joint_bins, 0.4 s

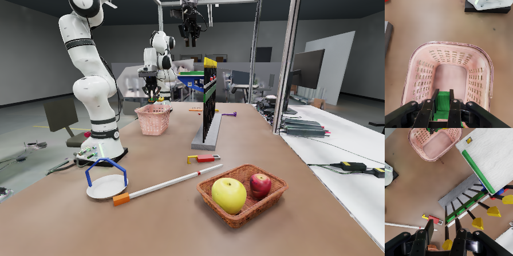R joints 6 -13 21 -92 7 82 -113, 395 -264 574, 3 4 -100, 63 78 5, 40. L joints -59 8 -25 -123 10 146 -5, 93 -98 248, 7 -26 -96, -99 -12 -4, 21. Camera 556 -1301 454, -14 94 -32, 99 14 0

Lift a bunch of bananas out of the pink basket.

128 128 128 128 128 128 128 116 128 129 128 128 129 129 127 1
